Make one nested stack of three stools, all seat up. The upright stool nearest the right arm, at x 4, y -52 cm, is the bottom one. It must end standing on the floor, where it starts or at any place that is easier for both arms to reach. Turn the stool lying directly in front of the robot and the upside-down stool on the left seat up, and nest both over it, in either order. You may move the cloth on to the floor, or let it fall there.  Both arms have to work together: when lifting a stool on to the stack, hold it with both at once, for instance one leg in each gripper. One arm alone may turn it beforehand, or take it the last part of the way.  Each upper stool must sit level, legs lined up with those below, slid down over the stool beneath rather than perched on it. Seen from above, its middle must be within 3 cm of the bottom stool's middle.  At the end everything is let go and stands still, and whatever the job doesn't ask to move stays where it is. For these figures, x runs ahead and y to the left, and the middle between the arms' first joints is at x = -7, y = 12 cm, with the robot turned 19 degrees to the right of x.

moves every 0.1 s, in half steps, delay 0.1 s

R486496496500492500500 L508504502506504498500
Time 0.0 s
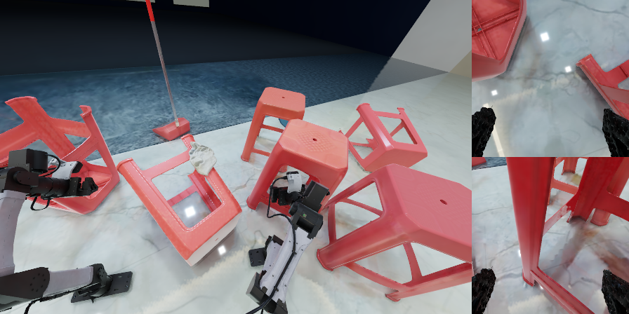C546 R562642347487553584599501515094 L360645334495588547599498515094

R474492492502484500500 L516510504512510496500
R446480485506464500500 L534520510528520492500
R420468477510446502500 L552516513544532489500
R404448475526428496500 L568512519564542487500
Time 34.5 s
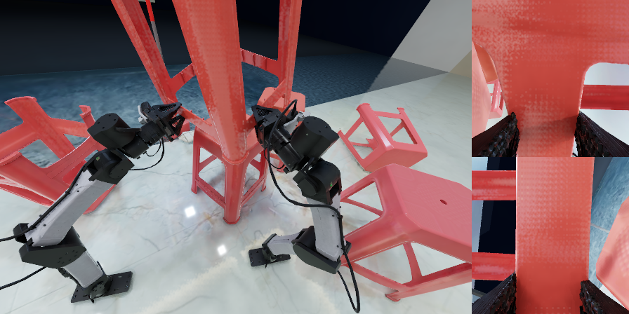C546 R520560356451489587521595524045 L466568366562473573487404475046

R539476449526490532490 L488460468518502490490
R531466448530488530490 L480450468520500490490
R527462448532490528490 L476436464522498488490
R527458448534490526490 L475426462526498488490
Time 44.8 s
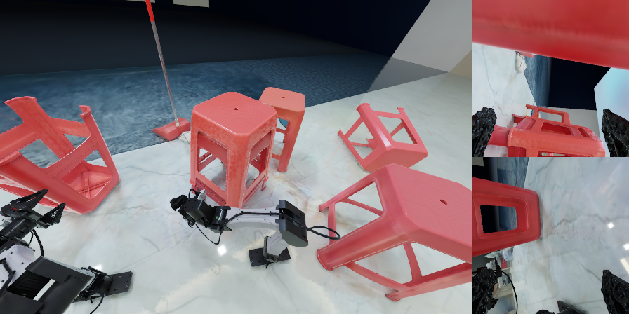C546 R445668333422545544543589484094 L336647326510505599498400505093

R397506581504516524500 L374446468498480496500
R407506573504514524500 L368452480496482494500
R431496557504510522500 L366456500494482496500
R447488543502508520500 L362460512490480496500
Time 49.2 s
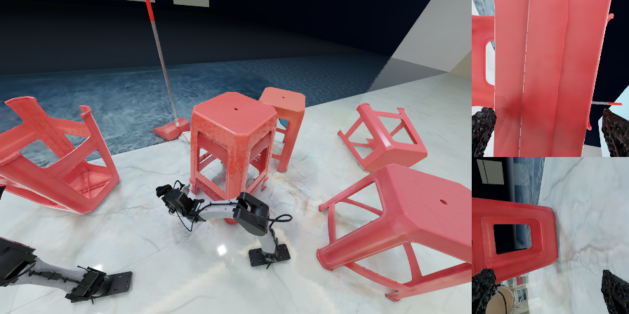C546 R423674350422535552530594482094 L288633336490513599493401512093

L492532506508498496500
L494522508512500500500
L496524508512500498500
L498522508514500496500
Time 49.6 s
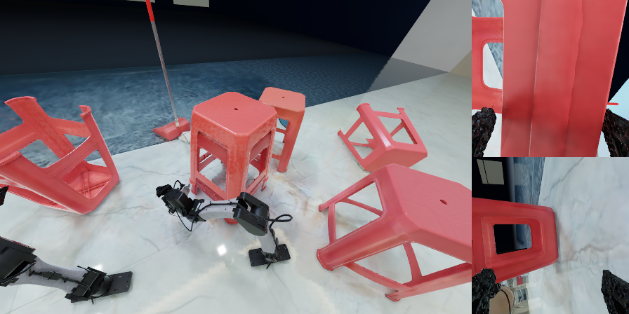C546 R423674350422534552530594482094 L287635337489508599494400508093

L498522508514500496500
L498522508514500496500
L498522510514502496500
L498518512518502498500
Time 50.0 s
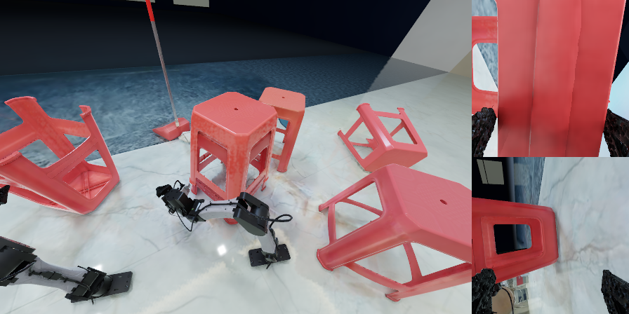C546 R423674350422534552530594482094 L287635338489501599494400501093

L498516516520500500500
L498510514516500502500
L500504514512500502500
L498504516506498502500
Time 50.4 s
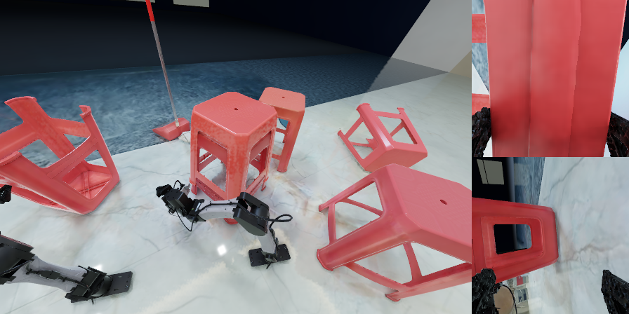C546 R423674350422534552530594482094 L287634340491493599495400492093

L494504518504496502500
L492506524
L488506530
L486502532502494502500
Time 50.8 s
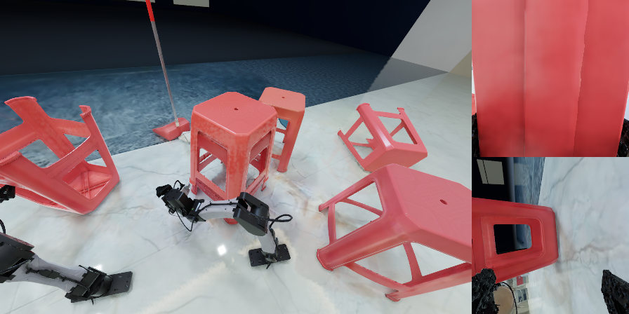C546 R423674350422534552530594482094 L288634343492491599495401491093

L482498532502494504500
L482500528502494502500
L482502526500494502500
L484508516500494502460
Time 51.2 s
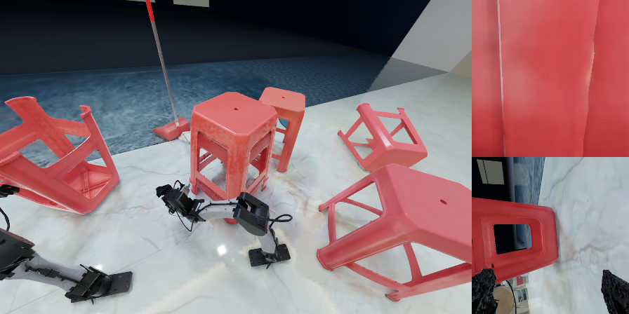C546 R423674350422534552530594482094 L288633348492490599496401490093

L484510508498494500460
L486506504500494500460
L486506504500494498460
L486506504500494498460
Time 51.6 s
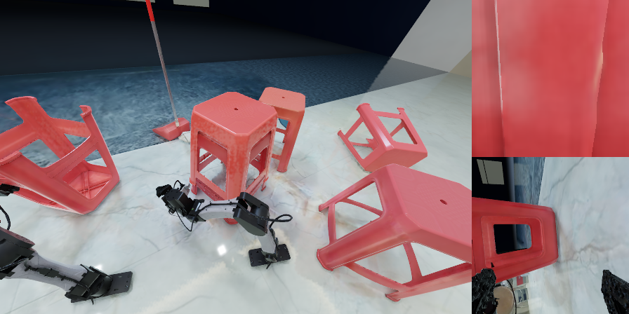C546 R423674350422534552530594482094 L288633349492490599498401490087

L486506504500494498490
L486506504500494498490
L486506504500494498490
L486506504500494498490
L486506504500494498490
L486506504500494498490
L488506504500494498490
L490506502500494498490
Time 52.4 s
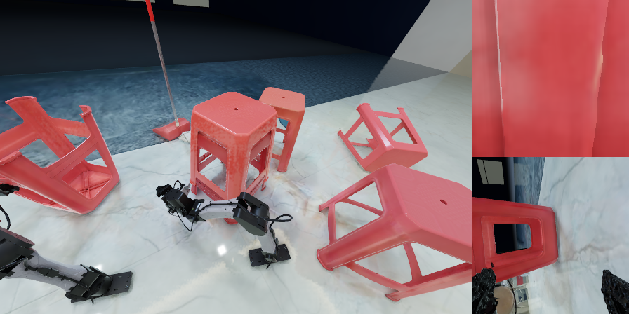C546 R423674350422534552530594482094 L287633350492490599498401490087

L490506502500494498490
L490506502500494498490
L500456496506494514490
L510408492514494532490
L532346484525492562490
L552286473535490590490
L585240461546488619490
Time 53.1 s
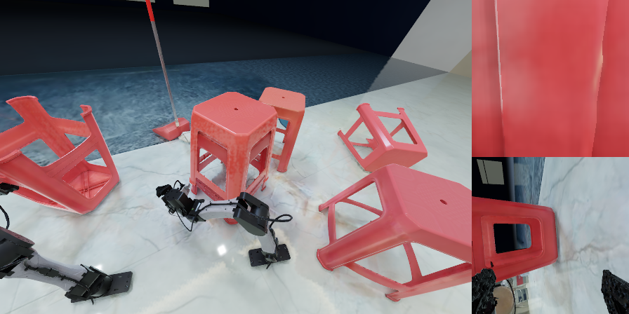C546 R423674350422534552530594482094 L287632351493491599498400491087

L619194446558484649490
L639192436562484665490
L659198428566484673490
L677208422568484677490
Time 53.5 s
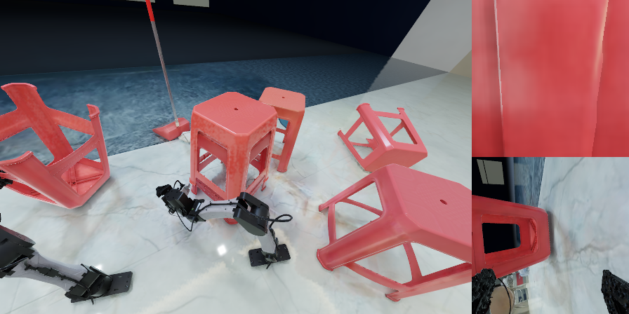C546 R423674350422534552530594482094 L289623352496485599522403487087

L695218417570486681490
L709226411570486685490
L723230407575486691490
L731236403579482697490
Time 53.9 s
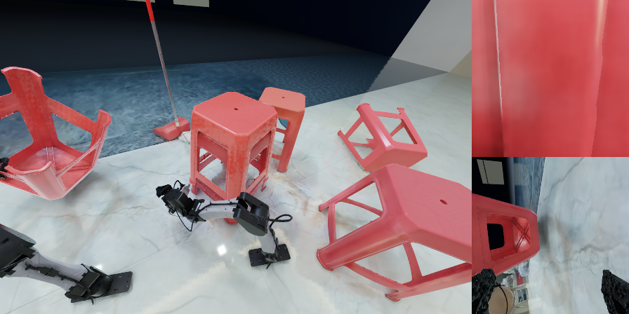C546 R423674350422534552530594482094 L294617353504478598551417479087

L735242399585478701490
L731254397591474703490
L725266395597470703490
L711284399601466699490
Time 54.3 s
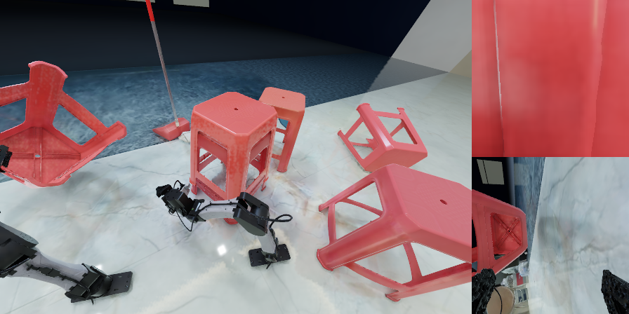C546 R423674350422534552530594482094 L305611354519477595574440470087

L697300403605462693490
L679318410606460683490
L665336416606458675490
L653350420608458671490
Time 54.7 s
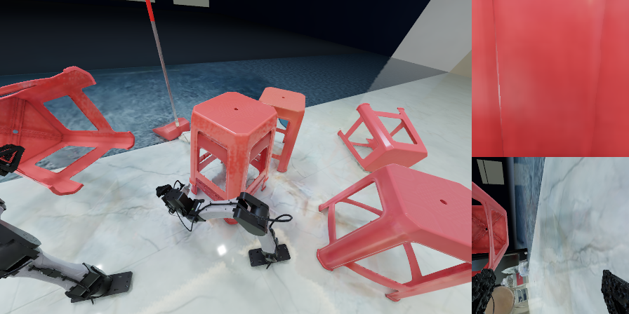C546 R423674350422534552530594482094 L315608355531477592590477464086

L645358424608456671490
L643362424612456675490
L643360424618454682490
L643358424621454686490
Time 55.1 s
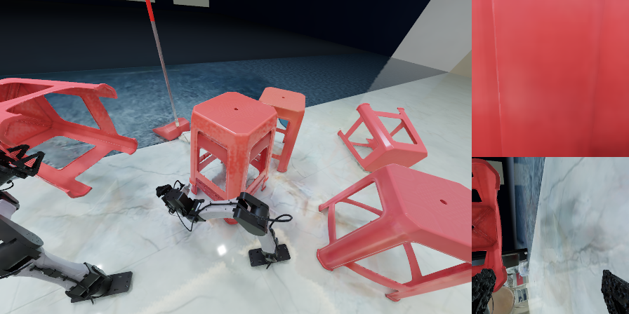C546 R423674350422534552530594482094 L320616359537480591593506464086

L641356424623454690490
L635362430621454688490
L627372436617456686490
L617388446610460683490
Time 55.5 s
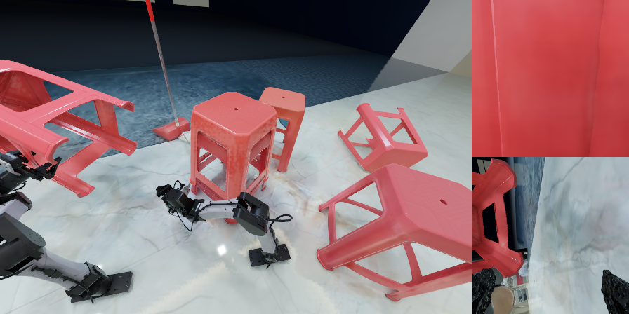C546 R423674350422534552530594482094 L326621362541482589587538468086

L609406455604462681490
L601422461598466675490
L596436467594470673490
L592446469590476669490
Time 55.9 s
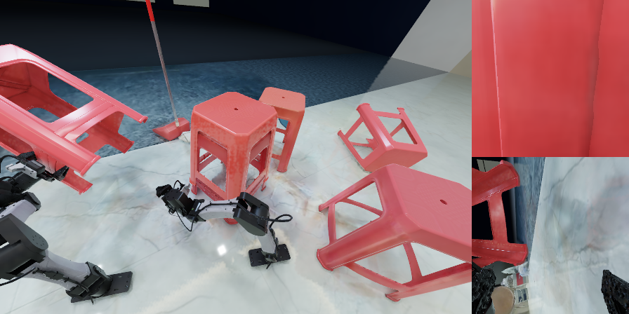C546 R423674350422534552530594482094 L332627364544486589571566475086

L592454471586480667490
L594456467586486665490
L598456465586492663490
L601450461588498659490
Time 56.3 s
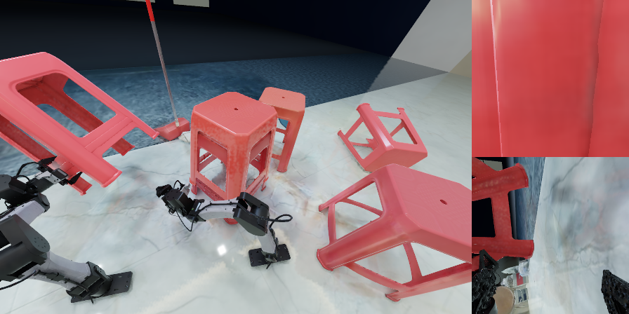C546 R423674350422534552530594482094 L337639367547495588553581477086

L601444459588506655490
L603436455590512649490
L603428453590518641490
L595422451590524627490
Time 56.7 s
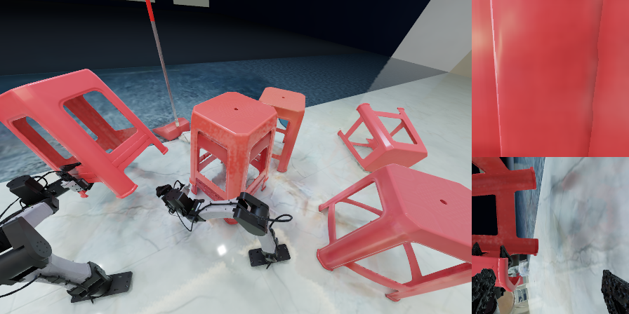C546 R423674350422534552530594482094 L344653368546507588529593478086

L585416453587528611490
L567410455585530595490
L553408459581528581490
L546396463577526571490
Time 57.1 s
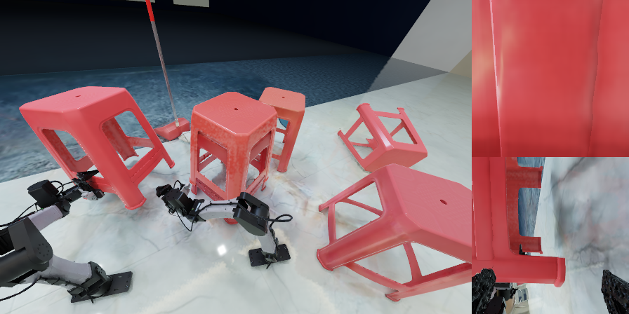C546 R423674350422534552530594482094 L352665366549515586508598479086

L540388467575528565490
L538372471577530563490
L540360473579532563490
L542356471579534561490
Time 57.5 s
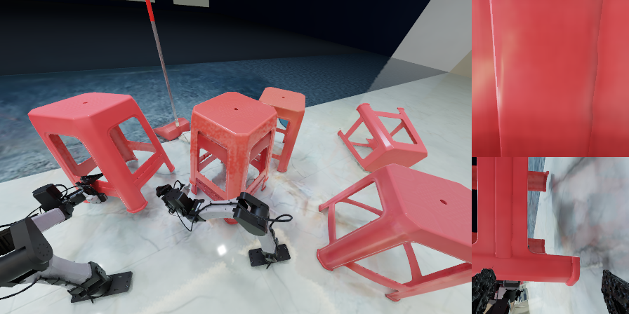C546 R423674350422534552530594482094 L352670365546518587505597477086

L542354471579536561490
L542354471579536561490
L542352473579536561490
L542352471579536561490
L542352471579536561490
L550356467581538563490
L558362463585540565490
L571374453589542569490
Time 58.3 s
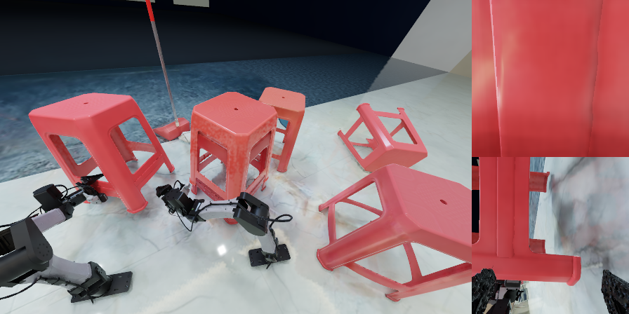C546 R423674350422534552530594482094 L352671365545518587505597477086

L583380447595546573490
L587384445597548575490
L587384447601550577490
L583392449601550575490
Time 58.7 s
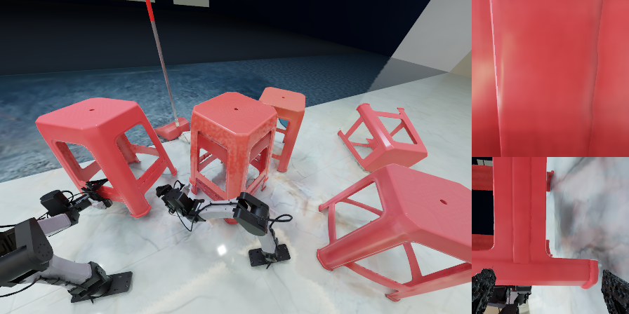C546 R423674350422534552530594482094 L357676362546517587502598480086

L579404449599550575490
L571416453595548571490
L567430455589546567490
L556456463569538551490
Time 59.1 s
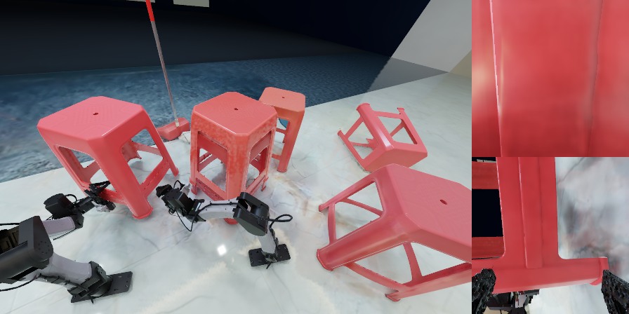C546 R423674350422534552530594482094 L360678361549512587494599490086

L542476473550530535490
L528484482534520522490
L518490486522512514490
L516502484514508510490
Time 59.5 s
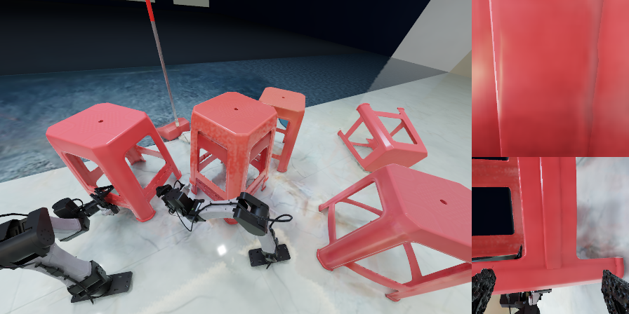C546 R423674350422534552530594482094 L361685361550510586496599490086

L514524486500504502490
L514522486
L516520484
L516520484
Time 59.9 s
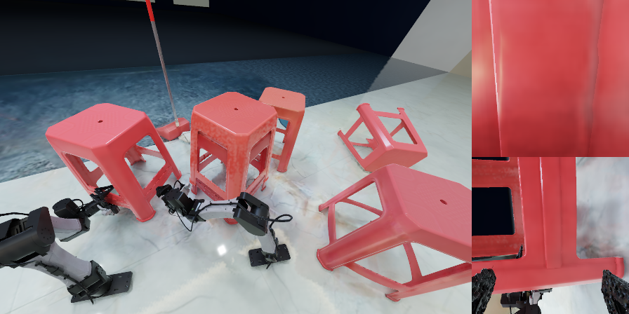C546 R423674350422534552530594482094 L361686361550510586497599490086

L516520484
L516520484
L516520484
L516520484
L516520484
R496502504 L510510490502502502490
R490506510 L502502496500500500490
R480512522 L504502496500500500514
R470520532 L504502496500500500509
R461542545 L498502490500498500508
R453572549496496490500 L498500482
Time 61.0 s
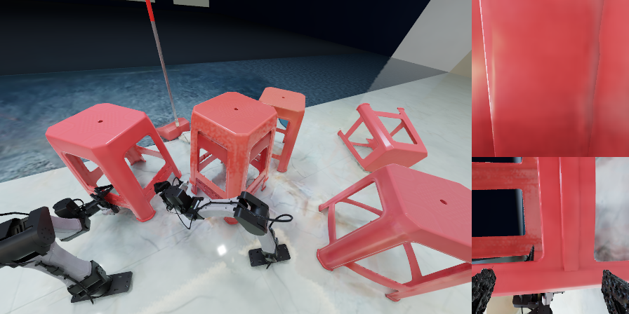C546 R420668352421529554524596484094 L360686362548511587497599490093

R449590541496494486500 L494498472502500500500
R448590531496492486500 L490496464500498500500
R458578517496490486500 L485494456500496500500
R466572510498490486500 L485494450500496498500
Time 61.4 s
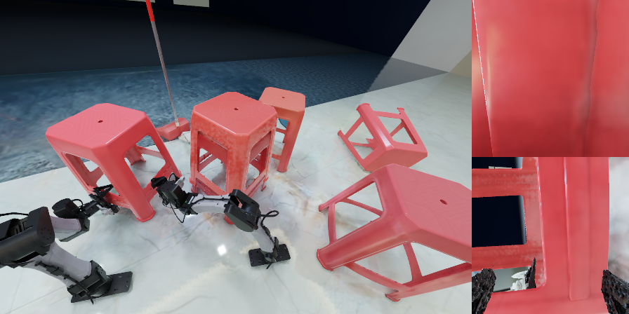C546 R413671360421528555523596483094 L358686361546511588496599490093

R480570506498492484500 L491492446500496498500
R488574504498492482500 L493492448498498496500
R494578502496492482500 L499494450498498496500
R496578502496494480500 L503496454
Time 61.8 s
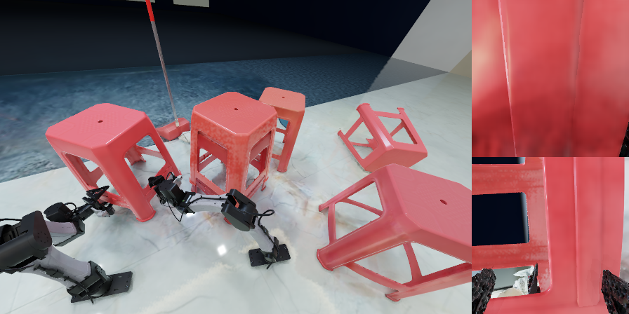C546 R410670360420526554521596484094 L353685358540512591496599489093

R496578502496494480500 L511498460498504496500
R496578502496494480500 L516498466500506496500
R496578502498494482500 L522496470500508496500
R496576502498494482500 L522498470500508494500
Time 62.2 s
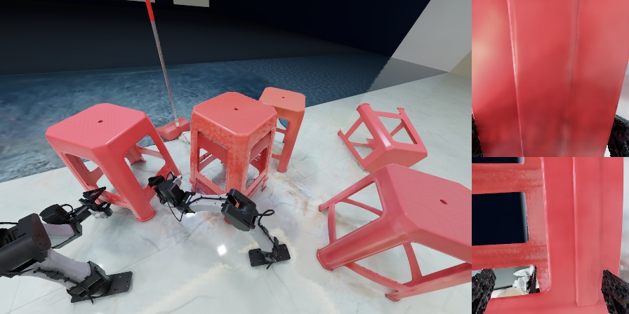C546 R410670360420527553521596484094 L351685356537513592496599488093

R496576502498494482500 L520496470500508496500
R496576502498494482500 L520496470500508496500
R496576502498494482500 L520496470500508496500
R496576502496494482500 L520496472502508494500
R496568502496496484500 L520496472502508494500
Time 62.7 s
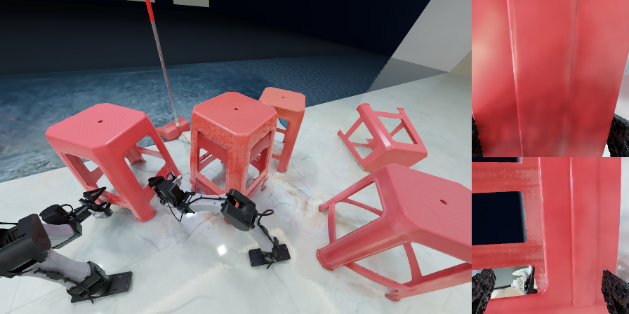C546 R410673360420528553523596484094 L352685356537513592496599488093

R498546502498496488500 L520496472502508496500
R500524500500498494500 L520496472502508496500
R498518500 L520496472502508496500
R500518500 L520496472502508496500
